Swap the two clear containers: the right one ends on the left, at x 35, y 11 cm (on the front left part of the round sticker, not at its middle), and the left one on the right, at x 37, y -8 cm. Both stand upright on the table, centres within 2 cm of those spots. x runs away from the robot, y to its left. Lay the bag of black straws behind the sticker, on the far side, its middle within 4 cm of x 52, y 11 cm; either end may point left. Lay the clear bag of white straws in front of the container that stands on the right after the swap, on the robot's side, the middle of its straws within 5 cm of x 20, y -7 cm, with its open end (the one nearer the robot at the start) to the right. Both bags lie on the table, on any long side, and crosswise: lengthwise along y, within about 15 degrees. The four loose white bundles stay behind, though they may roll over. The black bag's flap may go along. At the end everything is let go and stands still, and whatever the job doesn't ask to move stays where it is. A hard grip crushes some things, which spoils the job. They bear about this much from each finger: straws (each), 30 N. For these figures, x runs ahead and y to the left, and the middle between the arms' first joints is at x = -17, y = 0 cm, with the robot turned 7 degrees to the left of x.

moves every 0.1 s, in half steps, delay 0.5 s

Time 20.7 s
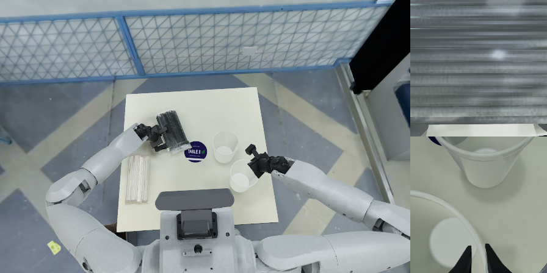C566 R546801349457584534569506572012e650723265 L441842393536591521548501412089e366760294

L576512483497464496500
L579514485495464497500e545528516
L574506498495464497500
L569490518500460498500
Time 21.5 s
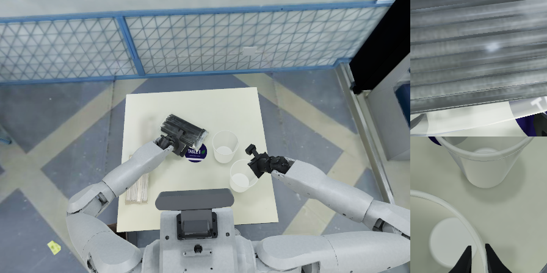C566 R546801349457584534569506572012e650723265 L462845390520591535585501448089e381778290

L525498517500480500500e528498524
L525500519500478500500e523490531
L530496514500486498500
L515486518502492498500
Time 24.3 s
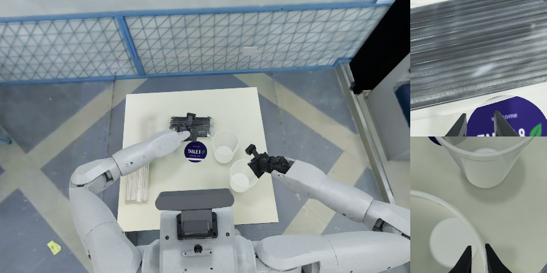C566 R546801349457584534569506572012e650723265 L472827394513592537595499470023e380755312

L438480503501514504500
L437488497499514504500
L440484490498522502500
L427482486496524503500
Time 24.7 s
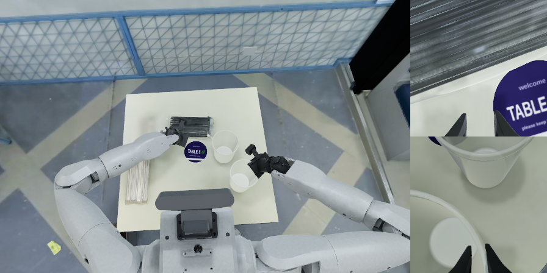C566 R546801349457584534569506572012e650723265 L463826391517593533591498459023e371748309

L437484499498512502500
L438478505500514502500
L439478495500524502500
L428478494501524504500
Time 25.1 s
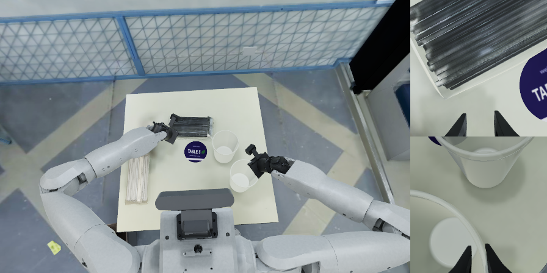C566 R546801349457584534569506572012e650723265 L451823391521593530584499446023e363741304

R490500499500498500490 L430480492501526504500
R480500499 L443480486500534502500e473480467
R453502497500494500490 L463484483500536502500e480496471
R426500490498490502490 L477496479500534502500
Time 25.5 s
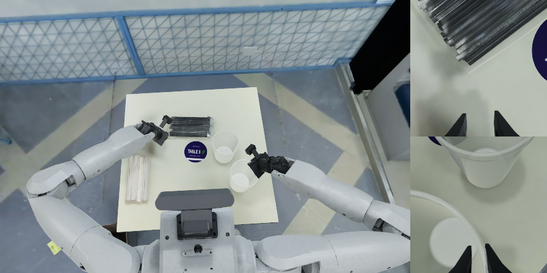C566 R546801349457584534569506572012e650723265 L440820389524594525575498434023e356735299

R438498491498490502490 L484510476498520502500
R438498493498492502490 L489504479498520500500e492510483
R435500499500492500490 L490492487502528500500e493514481
R435500499500492500490 L490500483502524502500
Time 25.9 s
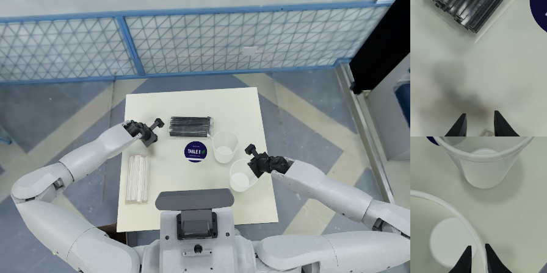C566 R542802349457584534568505573012e649726268 L428815386528594519555501416023e351729294

R423496501499490504490 L486514470498522502500
R422496505498490502490 L488506473498528502500
R434498507500492500490 L491498481498524500500e495518482
R431496514500492502490e462526562 L490488489502524500500e495524480
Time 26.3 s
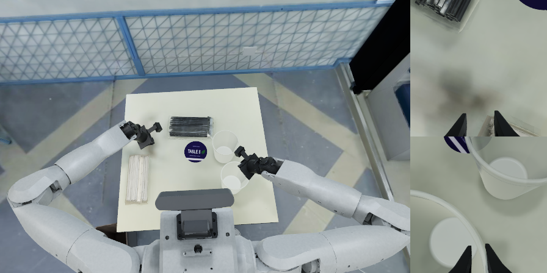C566 R533803347457585531565505576012e645732274 L427815383530594514540501408023e350729292

R428498518500490502490e457522571 L489494481502530500500e495522478
R435492527502492500490e461516566 L487518465496524503500
R432488536502492502490 L489520463494524503500
R428486534500490502490 L492502475498528500500
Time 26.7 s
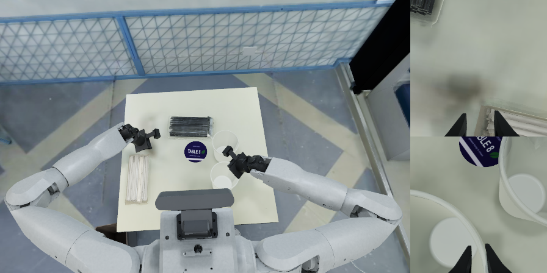C566 R517803348453584528560507580012e639741285 L424816378531595508522501403023e348730289

R441496528500490500490 L492492487502524500500e496510488
R440496535500490502490e457496565 L492490489502524500500e498514486
R439496541500490502490e454484571 L489500477500528500500
R448492548502492500490e457478569 L489516465496526503500
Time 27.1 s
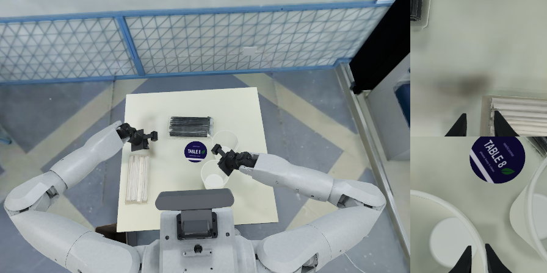C566 R507803352452584526556507582012e632745294 L421819373531595501506499400023e348732287

R446484560504494501490 L490510471498526502500
R439482557503494504490 L491498477500530502500
R454494543500494502490 L491498481500524500500e499508490
R458500546e459470554 L490496483500524500500e496510488
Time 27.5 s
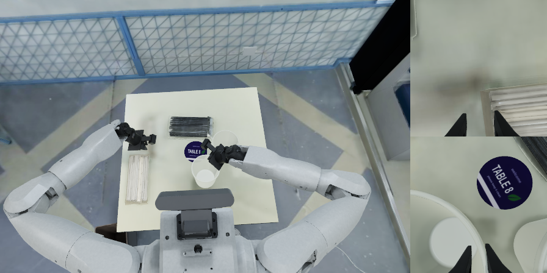C566 R498805357451585521551508585012e624747305 L420816371531595497486501401023e347732286

R455500551e454464559 L488502475500530500500
R463492556e459466552 L490510471498524502500
R458486560 L490506473500524502500
R451488553 L490500475502530502500
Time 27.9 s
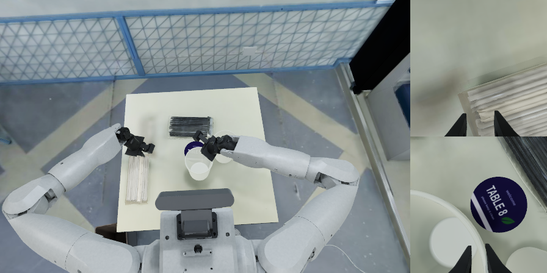C566 R488803368450584522549507587012e616744316 L418818365528596490468499405023e346733284

R466502543 L491498479500524502500
R468506533 L489500477500526502500
R468512529e463490527 L487498478502534500500e496506486
R479522525e471494520 L486498472502538502500e494506483
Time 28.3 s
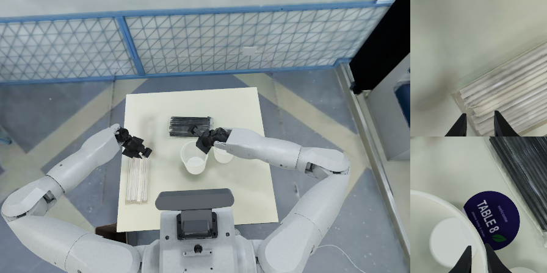C566 R482804379450584521548507587012e608741325 L415818361525596486448500414023e346733282

R486522516 L485502468502538502500
R488520502 L486508460498538502500
R496522499 L485504464500538502500
R495514497 L484500470502538502500
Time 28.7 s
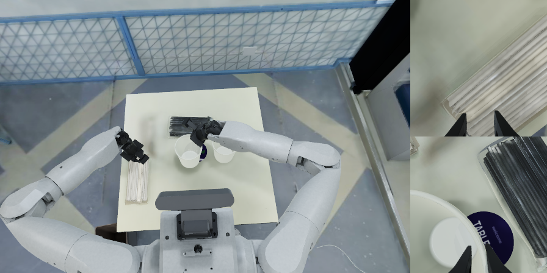C566 R477807386450584521548507587012e602741329 L413818357520596482431501428023e345733280

R495508495 L483500468502538502500
R495508493 L483500468502538502500
R495508493 L485500468500540502500
R497508494 L485502468500538500500
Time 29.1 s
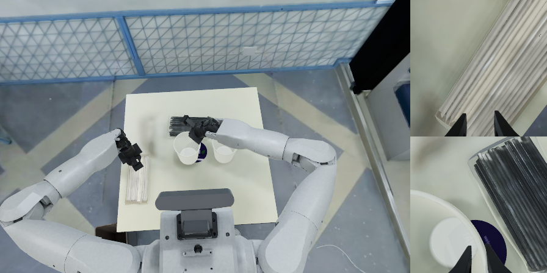C566 R476808389449583523548506587012e599740331 L410819351514597479415501447023e344732278

R497508494 L485504468502536500500e492502473
R499506494 L483510464502524502500e489504467
R499506494 L484522456500512500500
R499506496 L486522460500508500500
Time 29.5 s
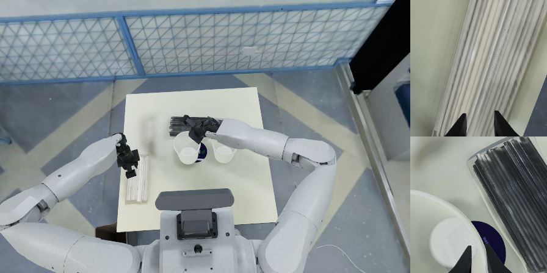C566 R475808389449583522548506588012e599741331 L406819344505597477403500476023e342731274

R499506496 L488514473
R499506496 L493510481
R499506494 L496510484
R499506494 L498512484
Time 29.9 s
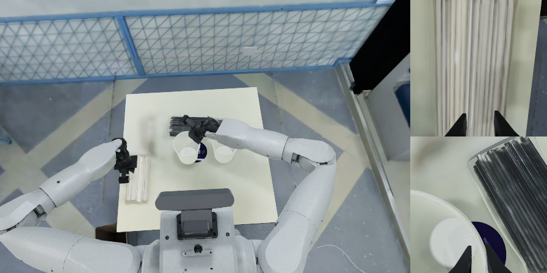C566 R475808389449583522548506588012e599741331 L403820340501598478400500491023e341731270

R499506494 L496510484
R499506494 L496510484500502500500
R499506496 L496508484
R499506496 L496508484
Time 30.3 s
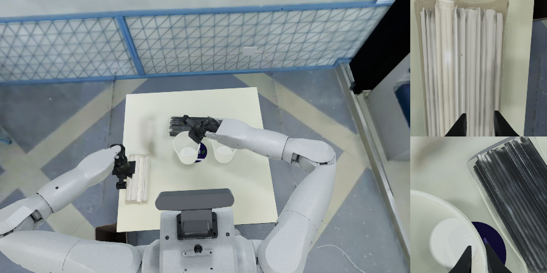C566 R475808389449583522548506588012e599741331 L401823335501598479400499493023e339731267

R499506494 L499506490
R499506494 L499502496
R499506494
R499506494
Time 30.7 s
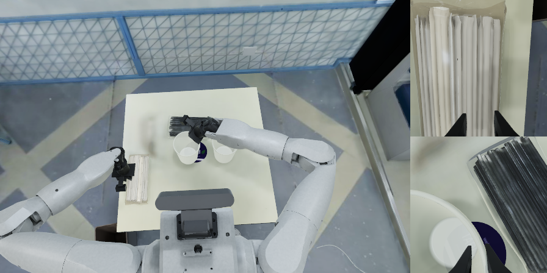C566 R475808389449583522548506588012e599741331 L400825333500598479400499494023e339731265

R499506494
R499506494
R499506496
R499506494
